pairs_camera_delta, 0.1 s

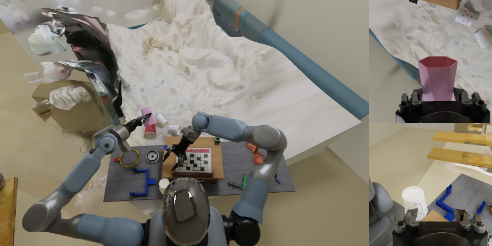R -88 226 1095, -59 79 19, -66 -60 44, 69. L -204 -41 1113, 44 -44 78, -78 23 58, 58. Camera 1296, -2 -56 -83

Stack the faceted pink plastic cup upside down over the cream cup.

R: rotation rx=-0.1 ry=+0.0 rz=-0.1 grip=+1 | L: position x=+5 y=+10 z=-55 rotation rx=+7.1 ry=+5.8 rz=+6.8 grip=-7
